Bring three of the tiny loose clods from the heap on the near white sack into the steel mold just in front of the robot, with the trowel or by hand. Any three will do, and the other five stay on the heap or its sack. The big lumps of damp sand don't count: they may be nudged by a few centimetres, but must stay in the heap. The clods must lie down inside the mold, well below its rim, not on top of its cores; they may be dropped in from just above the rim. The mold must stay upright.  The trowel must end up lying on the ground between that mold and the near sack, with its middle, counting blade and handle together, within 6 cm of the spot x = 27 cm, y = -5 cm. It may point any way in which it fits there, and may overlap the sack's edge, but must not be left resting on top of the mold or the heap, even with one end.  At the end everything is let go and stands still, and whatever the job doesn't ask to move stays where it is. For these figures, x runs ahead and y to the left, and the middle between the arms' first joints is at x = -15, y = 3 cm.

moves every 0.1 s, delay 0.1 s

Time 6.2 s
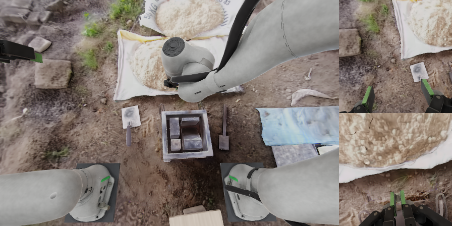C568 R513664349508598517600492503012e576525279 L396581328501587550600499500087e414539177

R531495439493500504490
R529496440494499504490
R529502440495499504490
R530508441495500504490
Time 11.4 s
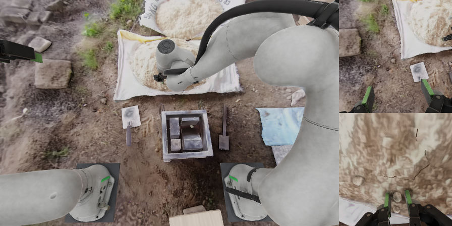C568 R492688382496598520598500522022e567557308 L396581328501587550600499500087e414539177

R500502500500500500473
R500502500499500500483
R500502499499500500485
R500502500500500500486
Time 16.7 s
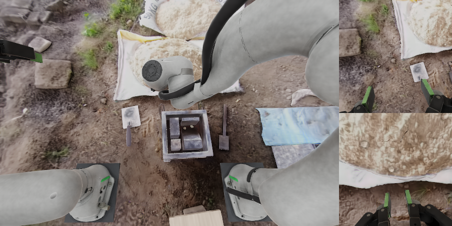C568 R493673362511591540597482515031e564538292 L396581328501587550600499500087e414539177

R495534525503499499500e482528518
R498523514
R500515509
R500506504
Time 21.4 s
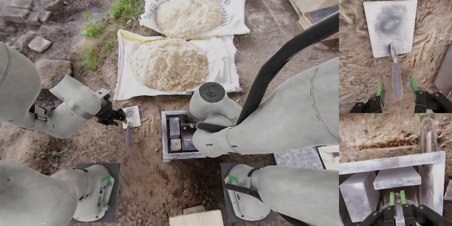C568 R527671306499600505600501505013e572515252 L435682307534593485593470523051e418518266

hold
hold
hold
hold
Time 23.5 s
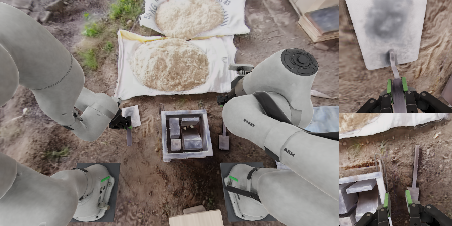C568 R566638319499598519600501500032e577521203 L440696305533593486593470523020e427526281

R524490507 L501481501
R517493505 L500471502
R507497502 L501469504
R504499501e495502498 L500473503
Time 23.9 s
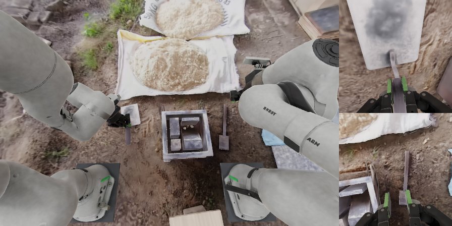C568 R573635321499598520600501500032e576522200 L440687306534593486593470523020e424522273

Re495502498 L501477506
L501476507
L502476509
L502477509
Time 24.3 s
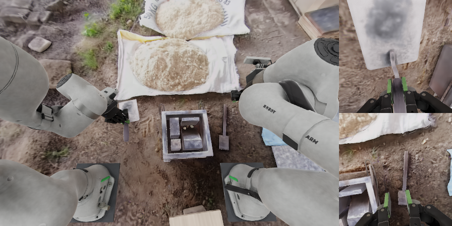C568 R574635321500598520600500500032e575522200 L441677310533593486593470523020e419517263

L501487505
L500496501
hold
hold
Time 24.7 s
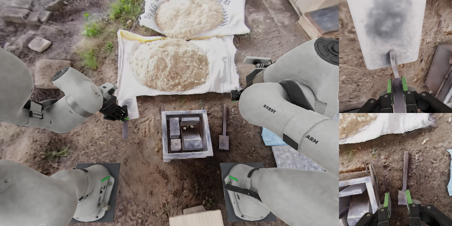C568 R574635321500598520600500500032e575522200 L441675311533593485593471523020e417515259

L501498501
hold
hold
hold
hold
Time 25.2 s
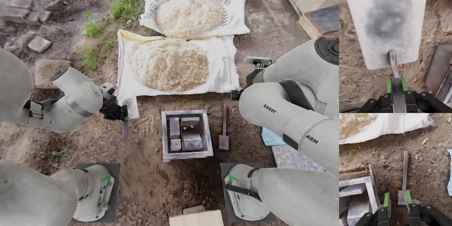C568 R574635321500598520600500500032e575522201 L441674311533593486593470523020e417515259

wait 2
L504497504500504500490
L508494509501508501490
L517488519501517502490
L523485524501524503490
L527483527500528504490
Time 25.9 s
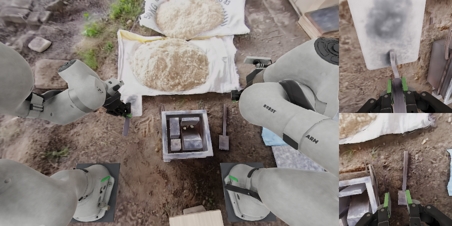C568 R574635321500598520600500500032e575522201 L448669318528594481596471499020e418516260

L525485527500530505490
L526487526501532505490
L527487527502533505490
L529489526501534505490
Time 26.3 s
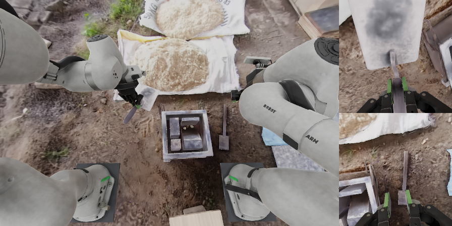C568 R574635321500598520600500500032e575522201 L460663328511596475585478453020e423518265

L530490526501534506490
L532493525501533506490
L533496522502533505490
L535499520502532505490
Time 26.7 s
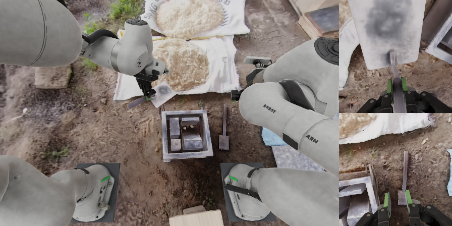C568 R574635321500598520600500500032e575522201 L474660338491597477551485415020e431523272

L535501520502531505490
L536504518501530505490
L537505518501528504490
L535512515501519503490
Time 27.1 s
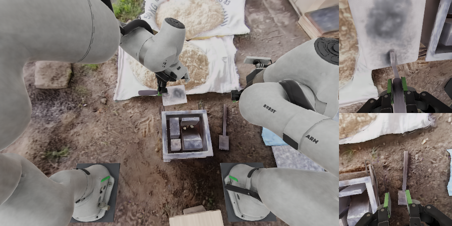C568 R574635321500598520600500500032e575522201 L490661345477597487508489401020e441530278

L533519513501511502490
L522532507500505501490
L515538502
L512540498
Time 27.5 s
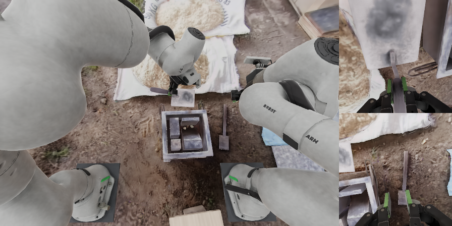C568 R574635321500598520600500500032e575522201 L500672347475596490498489401020e449539284

L515537499
L516530500
L514524501
L509517502
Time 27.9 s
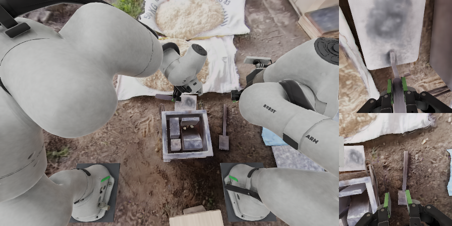C568 R574635321500598520600500500032e575522201 L506686346475596490498489401020e455547288

L506514501
L503511501
L501508501
L500504501
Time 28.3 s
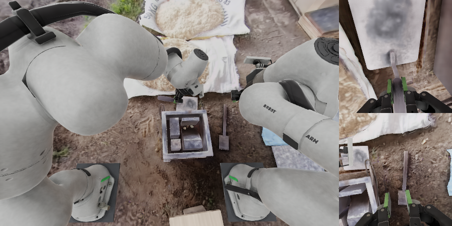C568 R574635321500598520600500500032e575522201 L508690346475596490498489401020e457550290

L500502501
hold
hold
hold
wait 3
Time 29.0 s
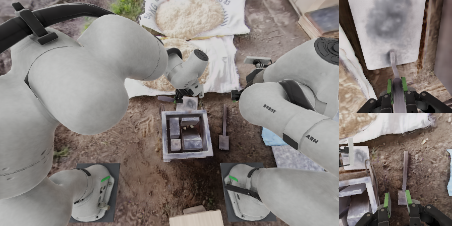C568 R574635321500598520600500500032e575522201 L508690346474596490499489401020e457551290

hold
hold
L500501501500500500522
L500501501501500500522
L500500501501500500522
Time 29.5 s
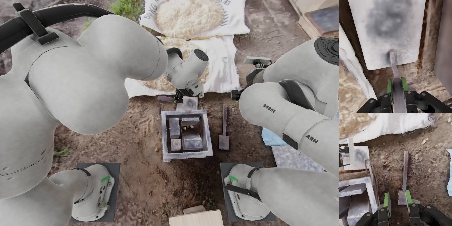C568 R574635321500598520600500500032e575522201 L508690347475596491499490401028e457551290

L499498499500500500513
L500492499
L502486500
L502472501
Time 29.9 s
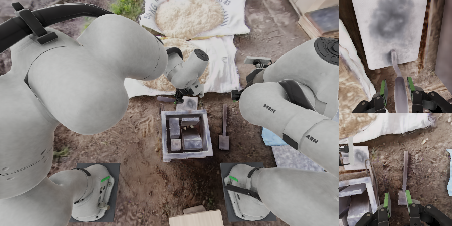C568 R574635321500598520600500500032e575522201 L509688347475596491499490400041e456549289

L502462501
L496455502
L490456501
L485464501
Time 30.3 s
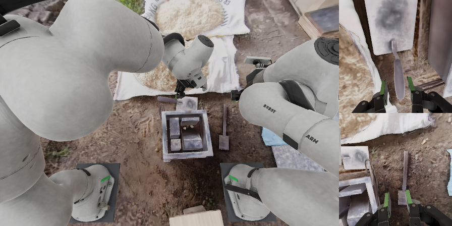C568 R574635321500598520600500500032e575522201 L508671349474596491499491400041e452542286

L484469500
L488480498
L492488497
L497496497
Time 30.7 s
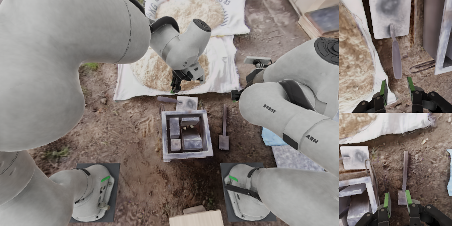C568 R574635321500598520600500500032e575522201 L502661350474596491499490400041e447536282

L499499498
hold
hold
hold
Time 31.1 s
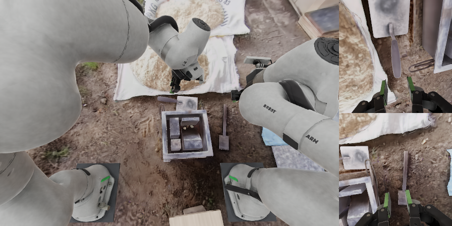C568 R574635321500598520600500500032e575522201 L502661349475596491499490401041e447535282

hold
hold
hold
hold
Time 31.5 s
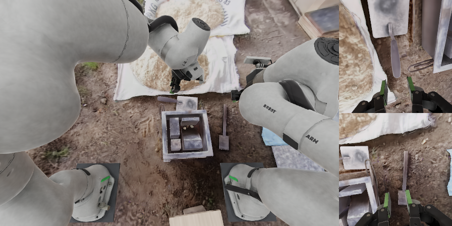C568 R574635321500598520600500500032e575522201 L502661349475596491499490401041e447535282

hold
hold
hold
hold
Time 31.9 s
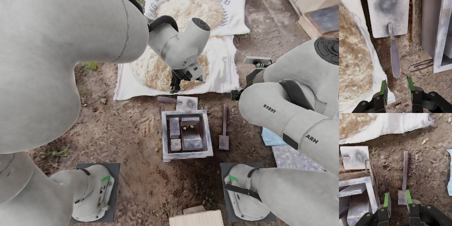C568 R574635321500598520600500500032e575522201 L502661349475596491499490401041e447535282

hold
hold
hold
hold
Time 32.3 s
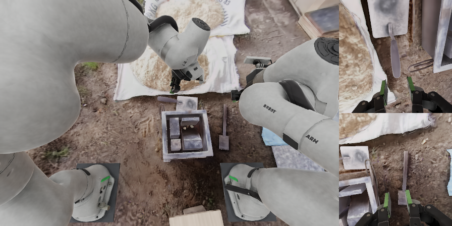C568 R574635321500598520600500500032e575522201 L502661349475596491499490401041e447535282

done
